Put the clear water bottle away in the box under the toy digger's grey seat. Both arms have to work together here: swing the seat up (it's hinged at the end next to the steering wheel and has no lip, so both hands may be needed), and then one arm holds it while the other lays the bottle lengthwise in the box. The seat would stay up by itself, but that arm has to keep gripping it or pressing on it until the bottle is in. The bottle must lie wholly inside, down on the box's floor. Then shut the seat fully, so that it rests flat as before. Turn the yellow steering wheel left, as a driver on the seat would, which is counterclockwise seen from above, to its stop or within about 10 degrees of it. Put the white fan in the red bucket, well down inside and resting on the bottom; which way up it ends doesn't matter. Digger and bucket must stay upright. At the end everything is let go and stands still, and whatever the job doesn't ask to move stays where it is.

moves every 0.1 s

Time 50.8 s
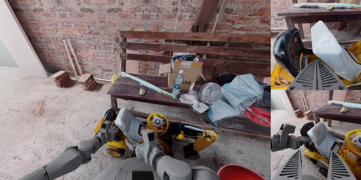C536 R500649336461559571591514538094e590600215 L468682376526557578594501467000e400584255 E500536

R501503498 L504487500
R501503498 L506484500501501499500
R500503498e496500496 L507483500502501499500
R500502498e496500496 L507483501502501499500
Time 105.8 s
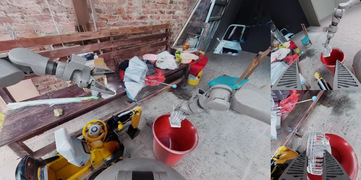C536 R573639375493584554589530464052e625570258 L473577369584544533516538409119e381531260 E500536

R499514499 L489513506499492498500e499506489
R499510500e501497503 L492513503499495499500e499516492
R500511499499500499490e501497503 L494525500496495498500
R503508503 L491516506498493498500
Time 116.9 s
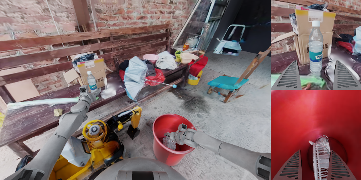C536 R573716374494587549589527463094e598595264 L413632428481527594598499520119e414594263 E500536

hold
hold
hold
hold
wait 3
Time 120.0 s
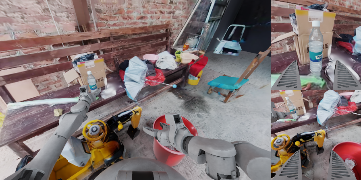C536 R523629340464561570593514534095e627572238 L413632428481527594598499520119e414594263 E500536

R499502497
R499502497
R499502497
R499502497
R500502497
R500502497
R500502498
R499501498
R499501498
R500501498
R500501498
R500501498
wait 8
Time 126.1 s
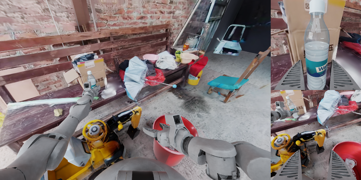C536 R522629339464562570593515535095e627572238 L408638449479526594598499521093e421583289 E500536

L500499500501500500460
L500499500501500500460
L499501500500500500460
L499502500499500500460
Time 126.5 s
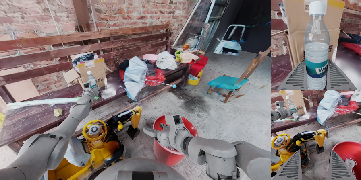C536 R522629339464562570593515535095e627572238 L408637450480525595598499521067e421583289 E500536

L499502499499500500460
L499502499500500500460
hold
L499502499
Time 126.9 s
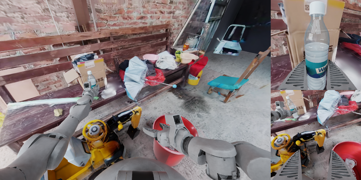C536 R522629339464562570593515535095e627572238 L408637450480525595598499521067e421584288 E500536

hold
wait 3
L501486494
L502471488
L502461484
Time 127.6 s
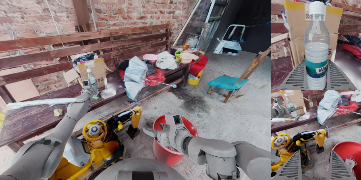C536 R522629339464562570593515535095e627572238 L409630447480526594598499521067e418586283 E500536

L503462482
L505463476
L506463472
L507464466
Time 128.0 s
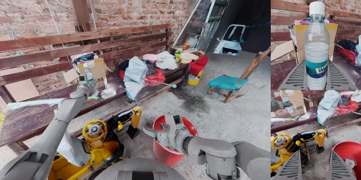C536 R522629339464562570593515535095e627572238 L411615437479526594598499521067e413590271 E500536

L508464463
L510464462
L511464461
L510464461
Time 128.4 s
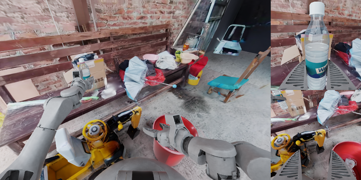C536 R522629339464562570593515535095e627572238 L413600422479526594598499522067e409592260 E500536

L510465462
L507479477
L505493492e496498496
L501498499e496497500
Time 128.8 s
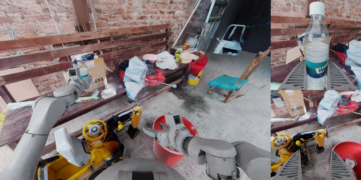C536 R522629339464562570593515535095e627572238 L415594414480526594598499521067e408593255 E500536

L500495500
L500495500
L501496500
L501496500
L501495500
L500495500
L501496500
L501496500
L501495500
L501495500
L501496500
L501496500
L501495500
L501495500
L501496500
L501496500
L501495500
L501495500
L501496500
L501496500
L501495500
L501495500
L498497495500499499490
L495497490
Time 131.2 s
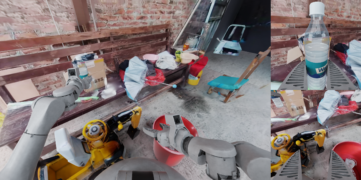C536 R522629339464562570593515535095e627572238 L414594413479527594598499522067e408592254 E500536

L494498487499499498490
L495500486499499497490
L495500486499499498490
L495501486499499498490
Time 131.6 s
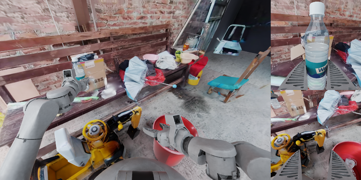C536 R522629339464562570593515535095e627572238 L411595407478529593597497524067e408593250 E500536

L494500487499499498490
L495500487499499498490
L495499487500499498490
L495499486500499498490
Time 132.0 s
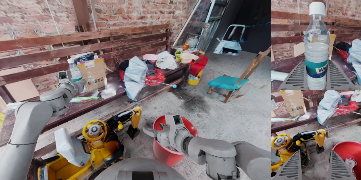C536 R522629339464562570593515535095e627572238 L408595402477531592597495525067e408594246 E500536

L495500486499499498490
L495500486499499498490
L495500487499499498490
L495500487499499498490
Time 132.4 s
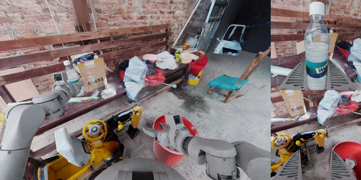C536 R522629339464562570593515535095e627572238 L405596397477534591596493527067e408595242 E500536

L495500487499498498490
L495500486
L495499487500499498490
L495500487499499498490
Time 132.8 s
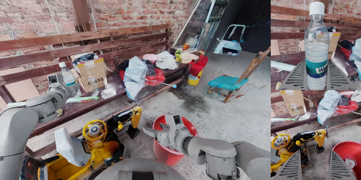C536 R522629339464562570593515535095e627572238 L402597392475536590595491530067e409596239 E500536

L496500487499499498490
L495499486499499498490
L495500486
L495500487499499498490e496497488
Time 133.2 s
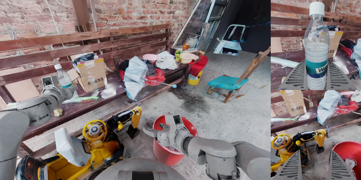C536 R522629339464562570593515535095e627572238 L400598387475539589594489532067e410596235 E500536

L496501487
L493498487500499499490
L495499487500499498490
L496500487499499498490
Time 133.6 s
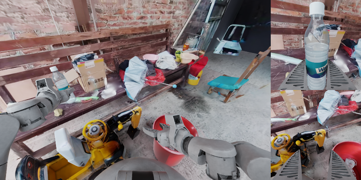C536 R522629339464562570593515535095e627572238 L397599381474541588593487533067e409595231 E500536

L495500487499499498490
L495499487499499498490e494494488
L495500487499499498490e491492487
L493499487499499499490
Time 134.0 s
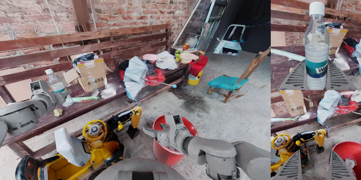C536 R522629339464562570593515535095e627572238 L394600376474543586592485535067e408594227 E500536

L494499487500499499490
L495499487499499498490
L496500487
L495498488500499499490e493491486
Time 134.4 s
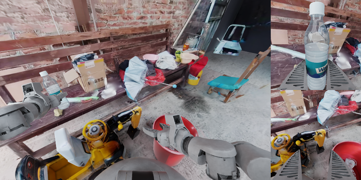C536 R522629339464562570593515535095e627572238 L391601371474545585591484537067e408593223 E500536

L496500487499499498490e492489485
L493499487
L494499487499499499490
L497500487499499498490
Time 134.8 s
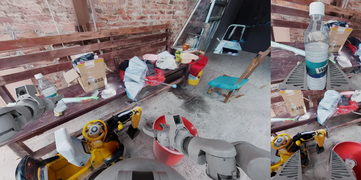C536 R522629339464562570593515535095e627572238 L388602366473548584590482539067e406590218 E500536

L495500487499499498490e496492487
L495500487499499498490e494489485
L493500487
L493501487499499498490
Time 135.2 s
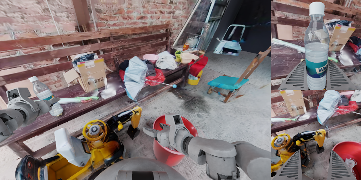C536 R522629339464562570593515535095e627572238 L385602361473550582589481541067e405587213 E500536

L496500488
L495501487499499498490
L496501487499499498490e496489486
L495501487499499499490e494487485
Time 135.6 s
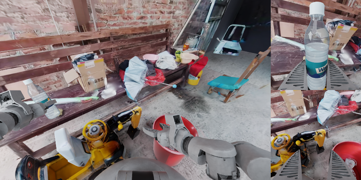C536 R522629339464562570593515535095e627572238 L382603356473552581588479543067e405585209 E500536

L493501486499498499490
L495500487499499498490
L495499488499499498490
L495501487499499498490
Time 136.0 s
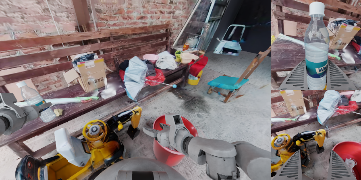C536 R522629339464562570593515535095e627572238 L379604350473554580586477545067e405583205 E500536

L494502487499499498490e497487486
L495503487498499498490e495485485
L495502487
L494501487499499499490
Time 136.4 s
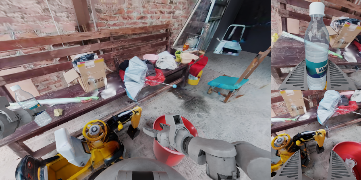C536 R522629339464562570593515535095e627572238 L376605345472556578585477547067e404579200 E500536

L495501487499499498490
L496501487499499497490
L494502487e498488487
L494502487498499498490e498486487
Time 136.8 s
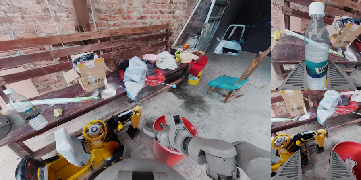C536 R522629339464562570593515535095e627572238 L374606340473558577584474549067e405576196 E500536

L494502486
L493501487499499499490
L494502487499499498490
L496502487499499498490
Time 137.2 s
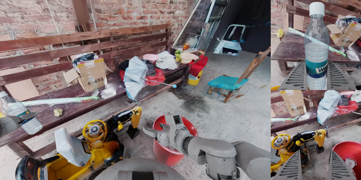C536 R522629339464562570593515535095e627572238 L370607335473560575582474551067e405573192 E500536

L496502487499499498490e499487488
L496501488499499498490e498485489
L497500493
L498500494499500499490
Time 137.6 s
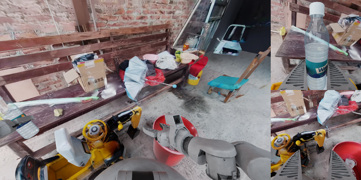C536 R522629339464562570593515535095e627572238 L368608331473562573581473553067e405570189 E500536

L497499493500500498490
L497500491499499498490
L499500492
L497500493
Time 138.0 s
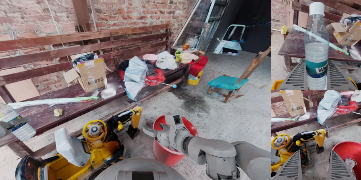C536 R522629339464562570593515535095e627572238 L367608327473564572580472554067e406568187 E500536

L498500493500500499490
L497500493e499491494
L498500495499500499490e498490494
L497500495
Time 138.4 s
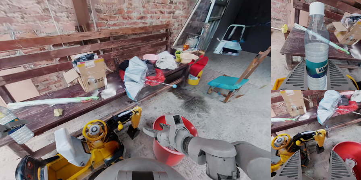C536 R522629339464562570593515535095e627572238 L365609325474565572579472554067e406566185 E500536

L498498496500499499490
L500499496
L499499497
L498499497
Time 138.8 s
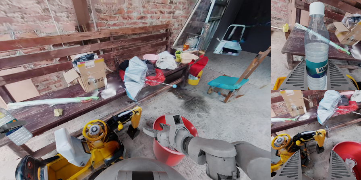C536 R522629339464562570593515535095e627572238 L365609324474565571578471555067e406565185 E500536

L498499496
L498499495499500499490
L498499496e498492497
L499500497
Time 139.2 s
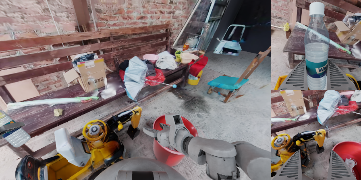C536 R522629339464562570593515535095e627572238 L364609322474566570578471556067e406564184 E500536

L499499497
L498498496500499500490
L499499497
L500498499
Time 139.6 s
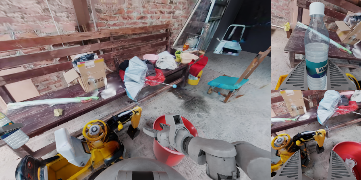C536 R522629339464562570593515535095e627572238 L363610320474567570578471556067e407563183 E500536

L501497501
L501497501
L501497501
L501497501
L501497501
L501497501
L501498501
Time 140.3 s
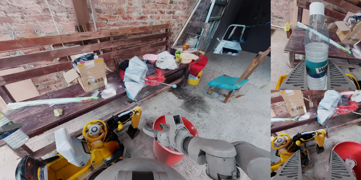C536 R522629339464562570593515535095e627572238 L363609320474566570578471556067e406563183 E500536

hold
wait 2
R486501496501498499500
R471502492501497498500
R462499492502496499500
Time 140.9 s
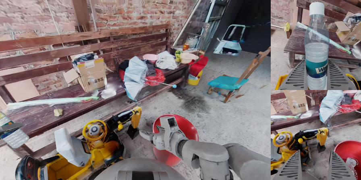C536 R516631336464563569592512537095e622580238 L363609321474566570578471556067e406563183 E500536

R475494498502497501500
R477497497502497500500e476525497
R471501494502496498500e466533496
R464502490501496499500
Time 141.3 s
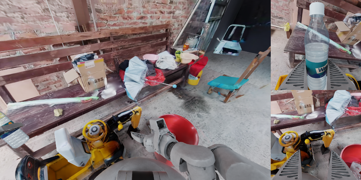C536 R505631334461562568590510542095e611591238 L363609321474566570578471556067e406563183 E500536

R476500493
R477497497501498500500
R471501494501496499500e463523494
R464499493502495499500e455525490
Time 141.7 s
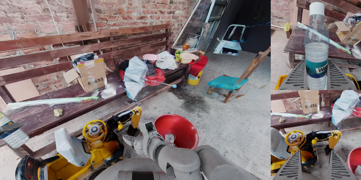C536 R494631332459561567588508547095e600599237 L363609321474566570578471556067e406563183 E500536

R477502492
R476502492500498500500
R470503491501497498500e463514490
R464500492502496499500e456514488
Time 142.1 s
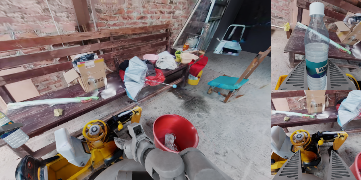C536 R483632329457561567586506550095e587605235 L363609321474566570578471556067e406563183 E500536

R476501491500497500500
R476502490499497500500
R470503490500496499500e467506491
R465501492502496498500e461505489
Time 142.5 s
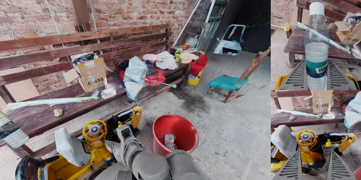C536 R472633326455561565584504554095e575607232 L363609321474566570578471556067e406563183 E500536

R476502491500497499500
R476501491500497500500
R470502491501496499500e472500492
R465501492501496499500e466500491
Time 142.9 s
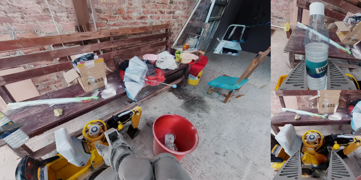C536 R462634323453561564581502558095e565608230 L363609321474566570578471556067e407563183 E500536

R476502490499497499500
R477501492500497499500
R470502491502496499500
R465500492502496499500e475497496
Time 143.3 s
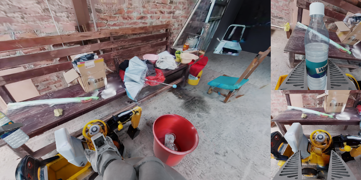C536 R450635319451562562578501562095e558607229 L363609321474566570578471556067e407563183 E500536

R479498498e479496492
R476500490500497499500
R469503488501496498500
R465501491501496499500
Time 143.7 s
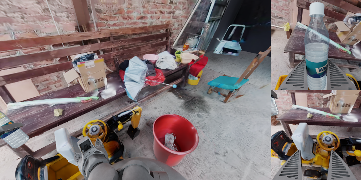C536 R439637315449562559575499566095e549606228 L363609321474566570578471556067e407563183 E500536

R480498499
R478497497502497499500e483495498
R469499493502496498500e478493498
R465501487500495499500
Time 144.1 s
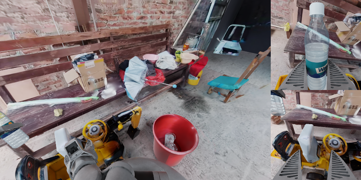C536 R429637312447563558572497569095e542604229 L363609321474566570578471556067e407563183 E500536

R478500494
R483498499502498500500
R482498497
R482498497502498499500e487495500
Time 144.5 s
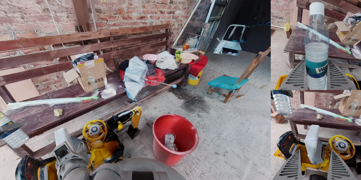C536 R422638311446562557570496571095e538603230 L363609321474566570578471556067e407563183 E500536

R485498498
R488499496
R490499497500498500500
R492498498
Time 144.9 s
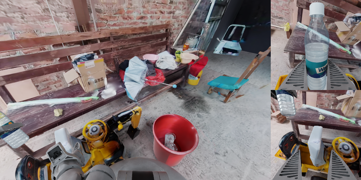C536 R417638309446562556569496572095e535601230 L363609321474566570578471556067e407563183 E500536

R493498499
R493499498
R493498499501499500500
R494498500
